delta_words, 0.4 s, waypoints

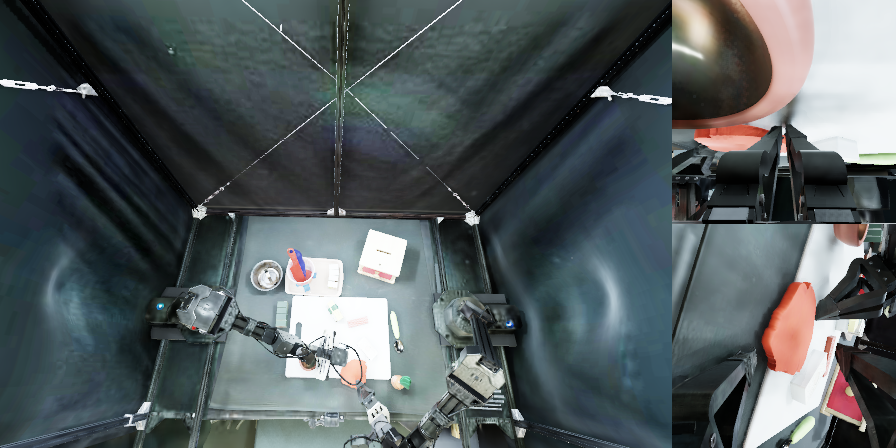R 100 1089 -61, -50 54 67, -32 -84 44, 61. L 46 1108 28, 70 70 -13, 18 0 98, 0. Camera 1127, 1 90 44, 100 -2 0

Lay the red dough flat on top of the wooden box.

R left 10 down 7 away 27 cw 1 tipright 1 open 1 L left 3 down 5 near 1 tipleft 1
